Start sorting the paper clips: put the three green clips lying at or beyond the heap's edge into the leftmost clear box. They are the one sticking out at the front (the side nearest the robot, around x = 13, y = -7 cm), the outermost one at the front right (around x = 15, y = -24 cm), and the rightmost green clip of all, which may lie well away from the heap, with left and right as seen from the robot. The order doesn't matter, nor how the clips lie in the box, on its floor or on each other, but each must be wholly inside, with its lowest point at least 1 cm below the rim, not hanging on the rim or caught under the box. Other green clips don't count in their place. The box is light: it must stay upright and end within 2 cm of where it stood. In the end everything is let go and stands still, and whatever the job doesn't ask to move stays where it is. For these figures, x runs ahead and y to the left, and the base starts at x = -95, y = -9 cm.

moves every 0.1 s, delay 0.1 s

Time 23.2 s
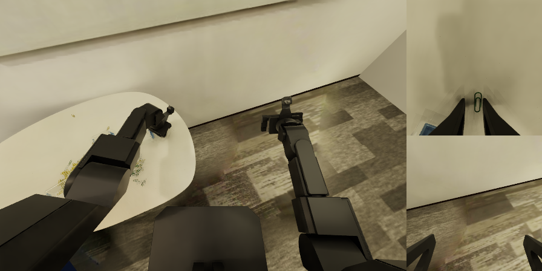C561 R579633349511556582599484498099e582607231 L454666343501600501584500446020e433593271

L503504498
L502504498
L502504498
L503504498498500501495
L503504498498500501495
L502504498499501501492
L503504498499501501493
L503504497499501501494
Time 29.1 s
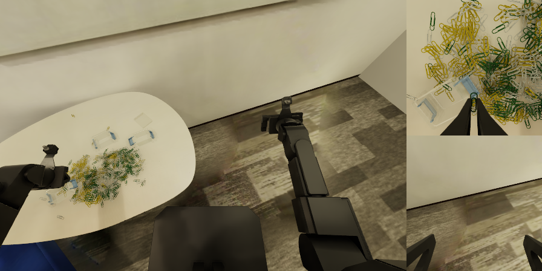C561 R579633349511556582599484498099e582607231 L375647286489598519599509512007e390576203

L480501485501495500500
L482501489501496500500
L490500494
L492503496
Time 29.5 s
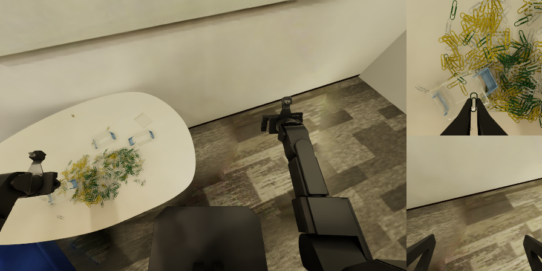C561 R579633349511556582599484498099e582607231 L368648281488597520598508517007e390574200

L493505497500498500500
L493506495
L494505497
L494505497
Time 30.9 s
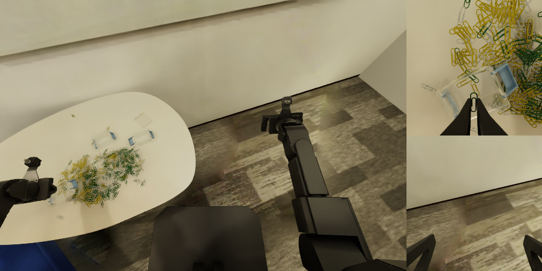C561 R579633349511556582599484498099e582607231 L363653278488597521598508519007e389573200

L499520504
L502520500
L504519500
L505512501500500500514
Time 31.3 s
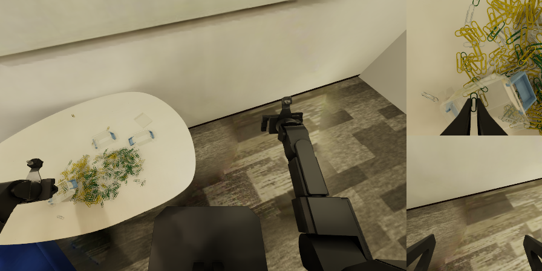C561 R579633349511556582599484498099e582607231 L360658279487597521598509520007e389574203

L507508502500500499508
L509506501
L508506501
L508506502
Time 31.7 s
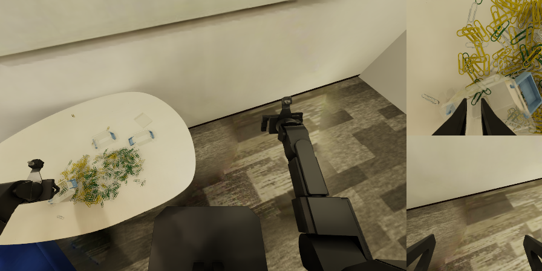C561 R579633349511556582599484498099e582607231 L359659279486597521598510520016e389575204

L508506501
L507496501
L503485501
L502474505
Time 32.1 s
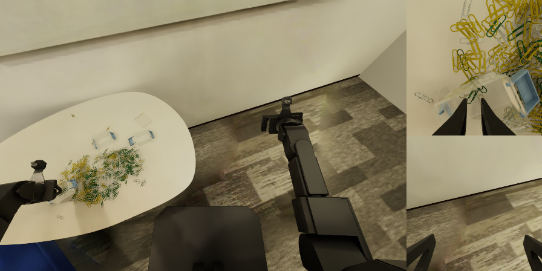C561 R579633349511556582599484498099e582607231 L361659278487597519598509520016e390575203

L500468505
L512468507501504501505
L524467509499508501505
L535477512500510500500
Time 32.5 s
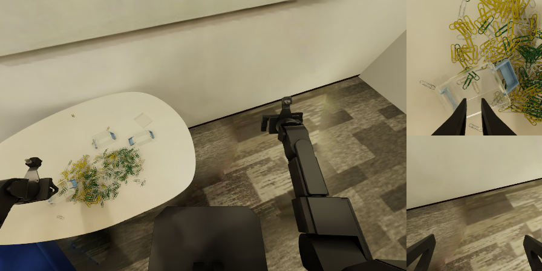C561 R579633349511556582599484498099e582607231 L365651277489598516598508519017e390574200

L537487512500509500500
L540496508499509499500
L544500507499509498500
L545500506498508498500
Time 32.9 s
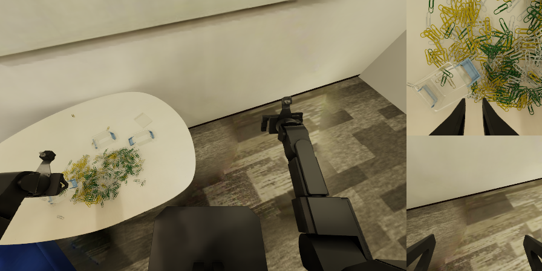C561 R579633349511556582599484498099e582607231 L377647280491598515599508508019e390574199

L543499507499508499500
L543497510500508499500
L544497511500508498500
L544498510500508498500
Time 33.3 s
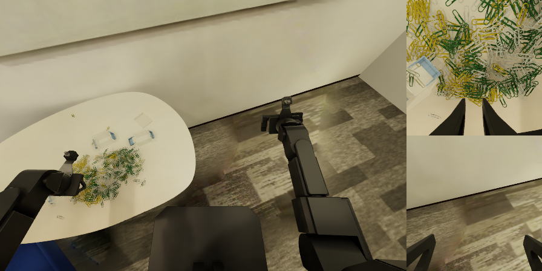C561 R579633349511556582599484498099e582607231 L393649280493599510600508499019e393578200

L542499509499508498500
L543500509499508498500
L542500509500507498500
L543501508500507498500e503508514
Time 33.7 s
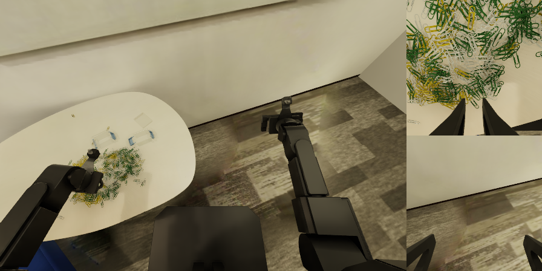C561 R579633349511556582599484498099e582607231 L407650281495600506599506490019e397583203

L542501508499507498500e501506517
L541500508498509499500
L538499509500508499500
L542501507500507497500
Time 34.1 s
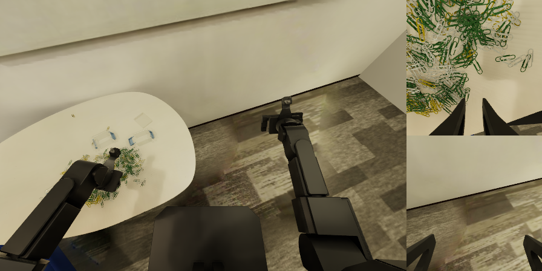C561 R579633349511556582599484498099e582607231 L422652283496600503598504481019e399586209

L537502504499507498500e505508517
L526499506500505499500e498502517
L517502506500505499500
L510505505500504500500
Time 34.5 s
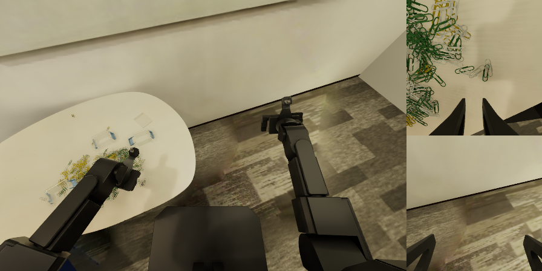C561 R579633349511556582599484498099e582607231 L435654284499600500597501474019e402590214

L508508503499503500500
L506509501e496498512
L506509501499502500500e495497511
L503504500499503500500
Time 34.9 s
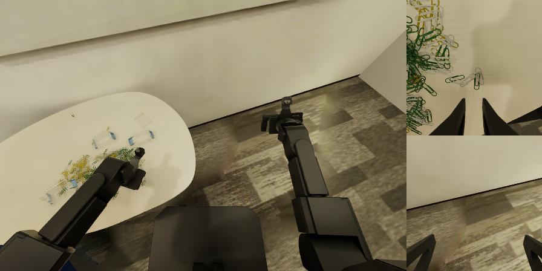C561 R579633349511556582599484498099e582607231 L439657285500600500596500471019e402591217

L493504501
L493506500
L494507500e492494507
L496507500e491494509
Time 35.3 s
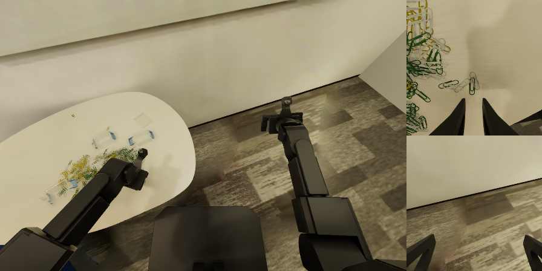C561 R579633349511556582599484498099e582607231 L440659285500600500595500470019e402591219

L493504501
L493501500
L495500500
L495500500
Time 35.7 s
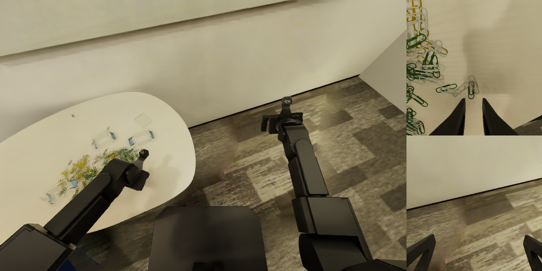C561 R579633349511556582599484498099e582607231 L440661285500600500595500469019e401590221

L495500500
L495500500
L496500500
L498500500
hold
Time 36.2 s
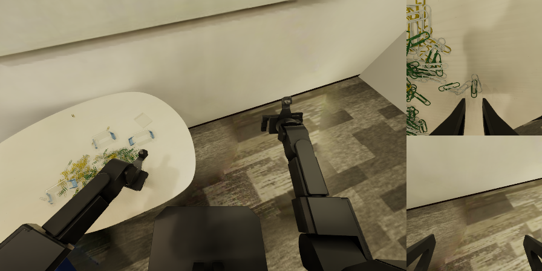C561 R579633349511556582599484498099e582607231 L439661285499600499595500469019e400589221

hold
L498505498
L498508495501501500500
L497510492
L498509493
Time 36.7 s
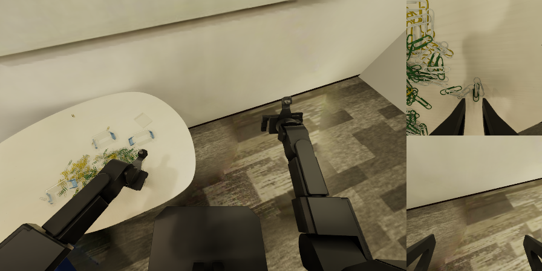C561 R579633349511556582599484498099e582607231 L439662286500600502595501469019e400589221

L499511493
L500510493e498499503
L501510494e498499504
L500509495
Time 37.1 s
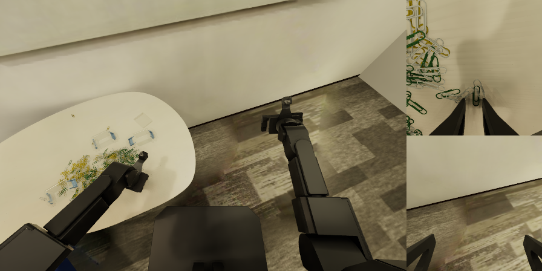C561 R579633349511556582599484498099e582607231 L439665284500600501595501469019e400589221

L498506500
L498505500499500500495
L498505500499500501495
L498506499500499501492
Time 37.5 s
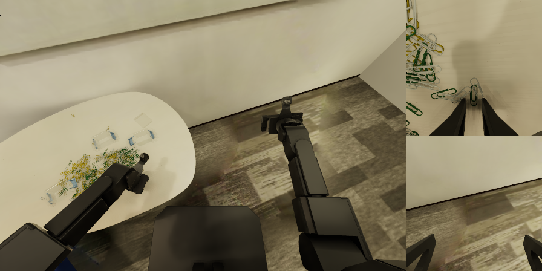C561 R579633349511556582599484498099e582607231 L439666284500600500595500468017e400589221

L500505498500499500494
L500505497499499500495
L498505497499499501495
L498506497499499501495
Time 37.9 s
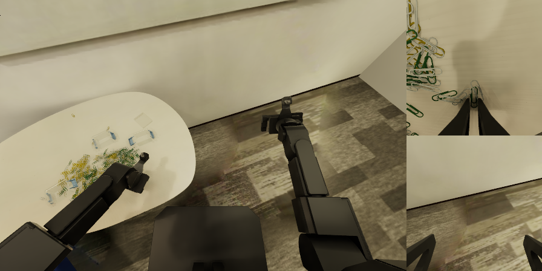C561 R579633349511556582599484498099e582607231 L439666284500600501595500468008e400589222

L499505497499499500495
L499506497499499501495
L498506497499499501495
L499506497499499501506
L498505497
L498505497
L498505497
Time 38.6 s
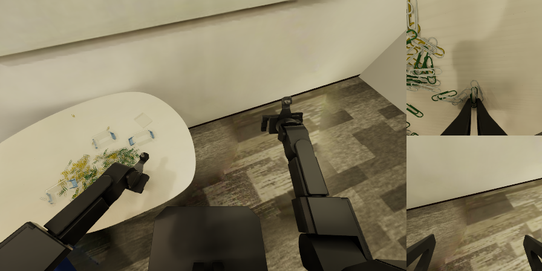C561 R579633349511556582599484498099e582607231 L439666284500600501595500468006e399589222

L499506497
L499506497
L498505497
L498505497
L499506497
L497504493499499500509
L495502489
L494500486
L492499480
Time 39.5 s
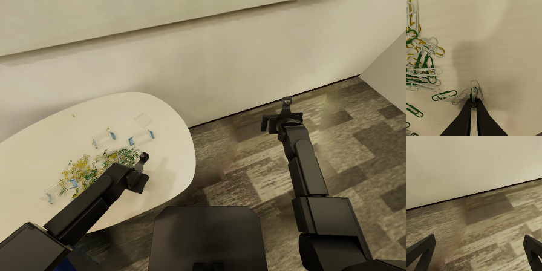C561 R579633349511556582599484498099e582607231 L439666284500600502595500468006e399588221

L493488482
L494478488
L484471497501495500500
L473471501502489499500
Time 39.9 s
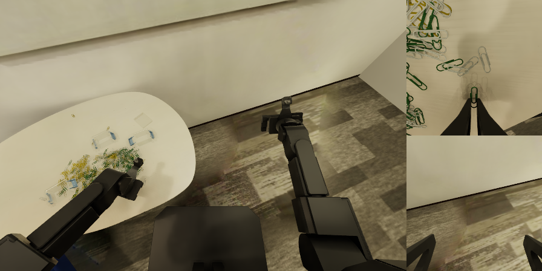C561 R579633349511556582599484498099e582607231 L434662278499600498596500470006e395584217

L465479499502487500500
L464485498501488501500e483479490
L477490499501492500500e487484496
L473489500501493501500
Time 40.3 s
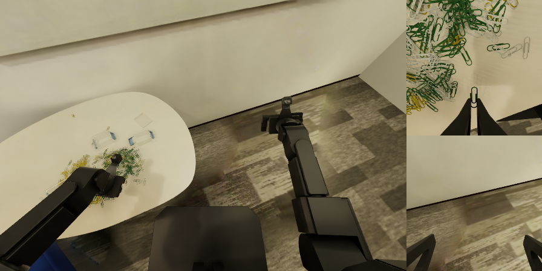C561 R579633349511556582599484498099e582607231 L421655277499600499599500488006e389577213

L472489498501489499500
L473491497501491501500
L472491498500491501500
L469492497500489500500
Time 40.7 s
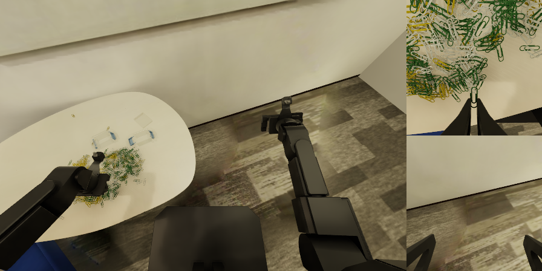C561 R579633349511556582599484498099e582607231 L411651278500600500600500500006e385572211

L469494497500491502500
L467496496499490502500
L467497496499488500500e493488496
L467498496499490501500e493488497
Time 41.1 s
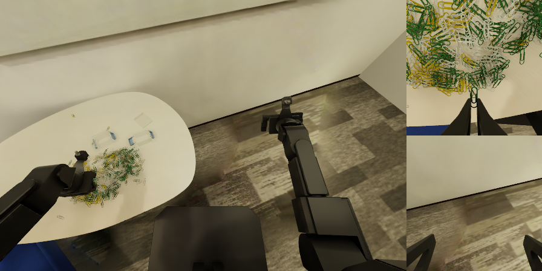C561 R579633349511556582599484498099e582607231 L401648278501600500599499514006e383568209

L464499495499491502500
L465501495500489501500
L469502494499491502500
L467501495499490501500
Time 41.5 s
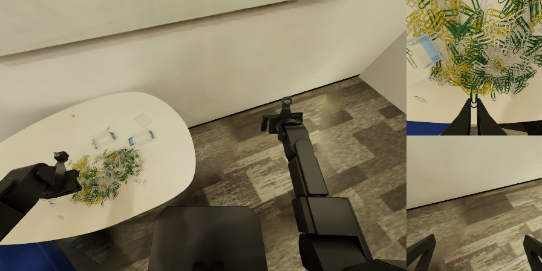C561 R579633349511556582599484498099e582607231 L388648277500600500596500527006e381565208

L465500496499488500500
L466500497499490501500
L467500498500490501500
L465500498500488501500
